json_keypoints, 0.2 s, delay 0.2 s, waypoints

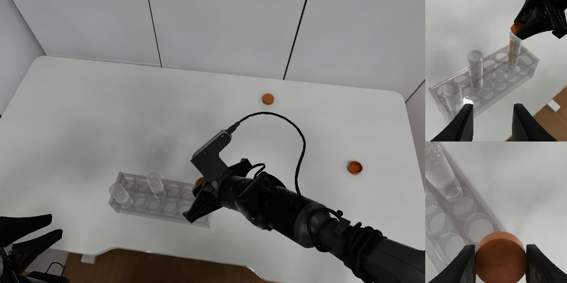R 255 0 140, 36 45 -81, 79 -62 0, 34. L 100 218 273, 64 -57 -51, -66 -76 2, 25. Camera 19 -49 749, 49 6 -87, 13 -99 0
{"right": {"points": [211.8, -54.8, 237.7, 233.8, 16.4, 139.9, 276.0, -16.9, 140.0]}, "left": {"points": [23.3, 286.2, 334.7, 85.4, 200.7, 273.4, 115.2, 235.0, 272.6]}}

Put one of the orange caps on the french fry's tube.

{"right": {"points": [224.1, -39.6, 237.0, 237.6, 16.5, 129.1, 275.3, -13.2, 129.1]}, "left": {"points": [23.7, 286.0, 335.0, 85.5, 200.6, 273.3, 115.4, 235.0, 272.5]}}
